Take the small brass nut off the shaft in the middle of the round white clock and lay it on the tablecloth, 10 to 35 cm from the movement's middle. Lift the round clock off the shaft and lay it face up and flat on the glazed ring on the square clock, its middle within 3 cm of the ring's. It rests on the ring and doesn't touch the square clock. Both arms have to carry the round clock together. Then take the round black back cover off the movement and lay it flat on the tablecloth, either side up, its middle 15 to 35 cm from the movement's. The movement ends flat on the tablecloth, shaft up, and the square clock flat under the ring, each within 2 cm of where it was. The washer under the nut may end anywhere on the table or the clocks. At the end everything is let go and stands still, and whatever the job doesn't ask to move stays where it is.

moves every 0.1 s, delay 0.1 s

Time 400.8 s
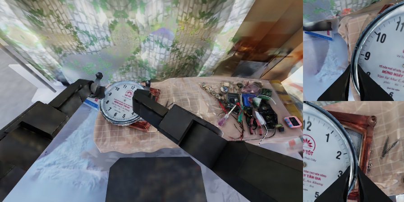C560 R493659335505595529598500481018e543595276 L426659348506596529598500481017e406583264

R502500500
hold
R502500500
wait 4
L500498500
L500498501
R501499501500501500520 L500497501500500500522
R501498501500500500520 L500498500500500500522
R500498500500500500514 L499497500500500500514
R499497500 L498497500
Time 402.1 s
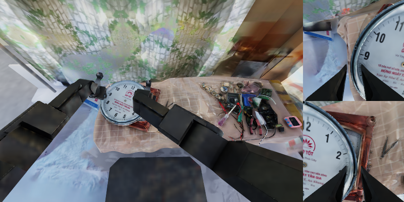C560 R494659335506595529598500481036e544595276 L427659348506596528598499480037e406583264

R497491500 L498491500
R497485500 L497485500
R499472501e513492512 L494472501
R501463502e519489516 L489463499
R511470499504498501508 L480466497507494500500
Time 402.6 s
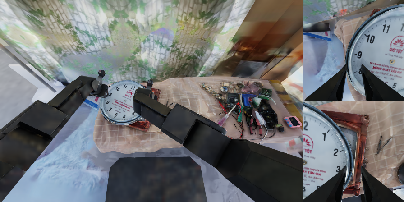C560 R497653333508596526598498479037e549594278 L431651348507596527598499478037e404583262

R520483492503498502508 L477476495511490500500
R522495484 L482488488508491500500
R526500480500500501508 L483488489508492500500
R522499479500500501508 L479483493510491500500
R523499480 L475483492509491501500
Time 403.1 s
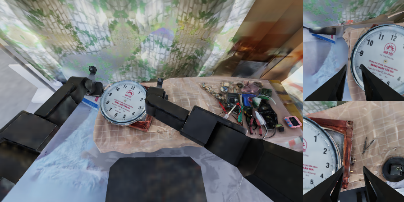C560 R510649328507596528597499478050e564595276 L426643347504590544600499493037e400584254

R526500480500499501508 L478488492506493501500
R527500478499500502507e530508476 L483490494505495501500
R527500478e528508474 L483491495504495501500
R526501478498501503508 L483494495502496502500
R528499481499500502508 L484496496501498502500
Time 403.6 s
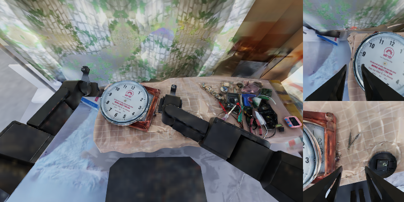C560 R526651319508596526597499477060e580598267 L423640344502586551600498500037e398585248

R528497483500501501505 L485496498
R527499480500501502508 L485497497
R526500480499500502508 L485498497
R528500479 L485498497
R529499482500501502507e524499470 L485498497
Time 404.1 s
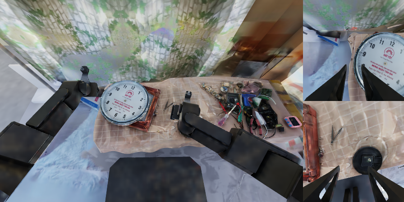C560 R543651311508596525597498477071e594597257 L423639345502585552600498500037e398585247

R526500482500501502507e520499469 L485498497
R522501482 L485498497
R513498490499501501500 L489498498
R506503496 L495499498
R500509497 L498499499
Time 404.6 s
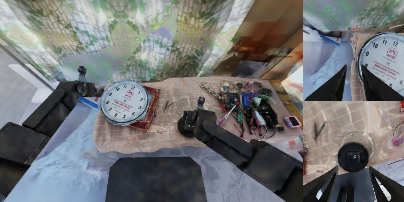C560 R553652306507597525597499476077e603596248 L420639344500585552600500501037e397585246

R502513494
R501514492
R500510495 L499498500
R498509497 L499499500
R497509497
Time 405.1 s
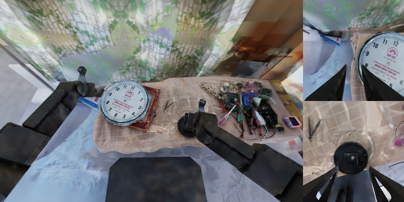C560 R556657305508596525597499476077e603597245 L420639344500586552600500501037e397585246

R495509497
R493510496
R491507497
R492504497
R492501497
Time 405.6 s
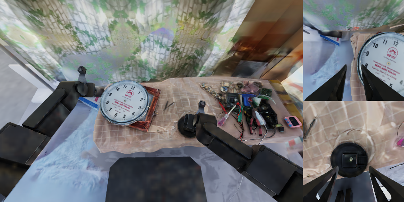C560 R557660305508596525597498476077e602598244 L420639344499586552600500501037e397585246

R492501498
R492501498
R492501498
R492501498
R492501498
R494501497
R497500498
hold
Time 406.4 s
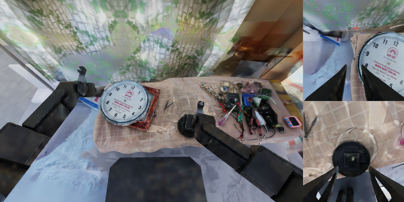C560 R555660304507597524597499475077e601598243 L420639344499585552600500501037e397585246

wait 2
R498503502
R496507503
R495513504500499500500
R496515504
R499513503
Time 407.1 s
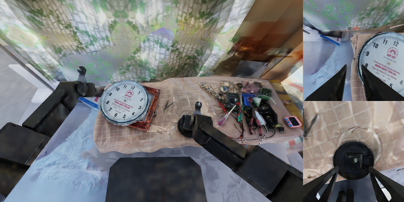C560 R553665305506597525597500477077e599600243 L420639344499585552600500501037e397585246

R500510502
R500508502
R500507502
R500506501
R501506500
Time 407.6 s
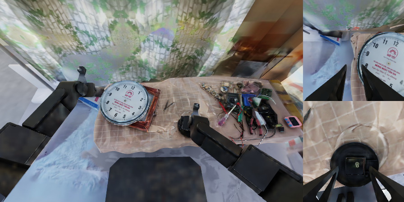C560 R553669306506597525597500477077e597601243 L420639344499585552600500502037e397585246

R500507500
R500507499
R500504498499500500494
R500501499499500500494
R500500499500500500488
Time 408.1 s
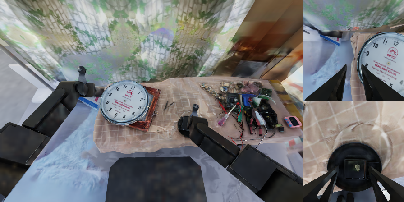C560 R553671306506597525597499477072e596601243 L420639344499585552600500502037e397585246

R500499500500500500488
R500499500500500500488
R500499500500500500488
R500499500500500500488
R500499500500500500488
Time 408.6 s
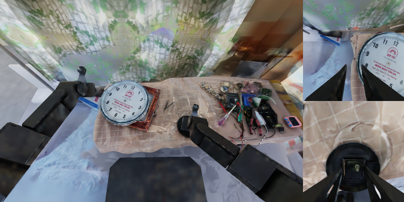C560 R553671306507597525597499477054e596601243 L420639344499585552600500502037e397585246

R500499500500500500494
R500499500500500500494
R500499500500500500494
R500499500500500500504
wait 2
R501496500
R502493501
R503490501
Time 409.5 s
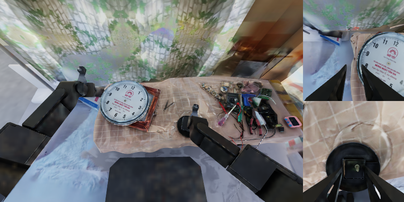C560 R553671306506597524597500476054e596601243 L420639344499585552600500502037e397585246

R503487503
R504481504
R506476505
R505470512502498499500
R504465521503498500500
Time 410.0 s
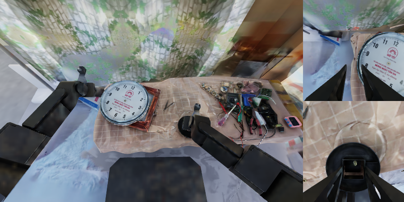C560 R553665304506598520597499475054e598600245 L420639344499585552600500502037e397585246

R507473537505498499500
R509485543504499499500
R512496541
R513499540
R509498541
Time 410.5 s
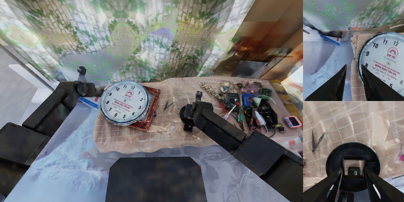C560 R556660321506597524597500477054e599596255 L420639344499585552600500502037e397585246

R507497543
R506497528
R508497527
R507498532
R509497542e486492526
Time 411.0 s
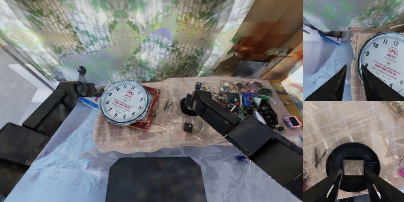C560 R558661335506597523598500478054e595594264 L420639344499585552600500502037e397585246

R507493533e490494518
R506503523
R506512519
R507513519
R505508516
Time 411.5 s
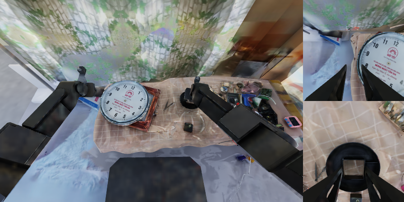C560 R559664347506597524597500478054e590592271 L420639344499585552600500502037e397585246

R504508509
R502510502
R501508502
R500505503
R500504503
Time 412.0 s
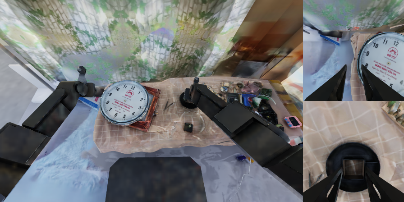C560 R560669348507597524597499477054e586592274 L420639344499585552600500502037e397585246

R500503504
R500503504
R500501505
R500499504
R501499502
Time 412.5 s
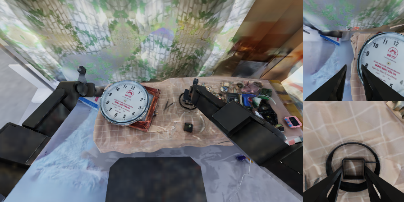C560 R560671349506597524597499477054e585592275 L420639344499585552600500502037e397585246

hold
hold
R500499502
hold
hold
R500499500500500500522
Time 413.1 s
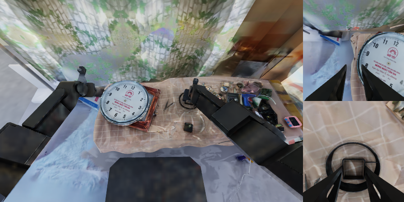C560 R560671349506597524597499477054e585592275 L420639344499585552600500502037e397585246

R500499500500500500522
R500497501500500500514
R499495502
R499489501
R499483502
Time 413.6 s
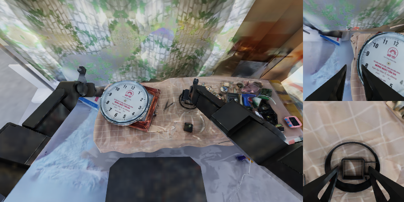C560 R560672348507597522597499475074e586592274 L420639344499585552600500502037e397585246

R501468504503498500500
R510458501503498499500
R529458494508496497500
R539464485512493497500
R541475478510494497500
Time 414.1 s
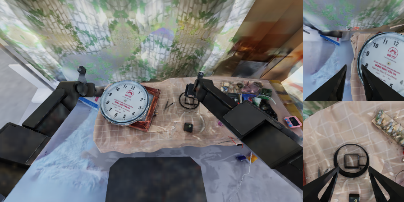C560 R566656347505595530598501479074e596590269 L420639344499585552600500502037e397585246

R537478480508495498500
R528476488509495499500
R519480494507497499500
R519485491504498499500
R516486492505497499500
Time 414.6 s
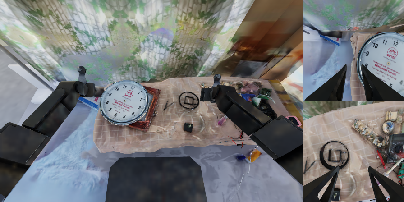C560 R579650340505592540599501485074e612587256 L420639344499585552600500502037e397585246

R520486491505497498500e516494479
R519488491503498498500e513494482
R513489494503499499500
R511489496503498499500
R509490498503499498500
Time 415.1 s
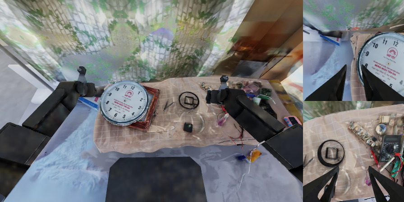C560 R586647337505589545599501488074e616586250 L420639344499585552600500502037e397585246

R508492496
R507492496502498499500
R510491496502498499500
R512491496
R508492497502499499500
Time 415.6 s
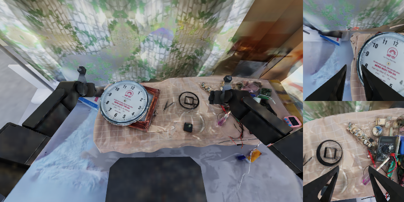C560 R589645336505589546599500489074e619584248 L420639344499585552600500502037e397585246

R505493498
R504495498
R503495499
R504494499
R504494500
R504494500
R504494499
R503494499
R504494500
R503495499
R504495499
R504495499
R504495499
R504495499
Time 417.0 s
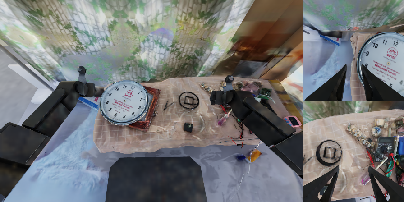C560 R589645336505588547599500489074e619584247 L420639344499585552600500502037e397585246

R503496499
R501497500
R500498500
hold
hold
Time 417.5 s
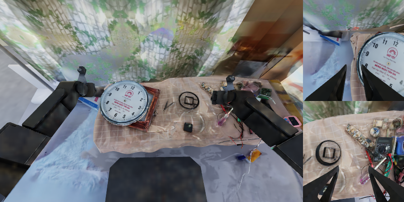C560 R590644335505588548599500489074e620583246 L420639344499585552600500502037e397585246

R500498500
hold
hold
hold
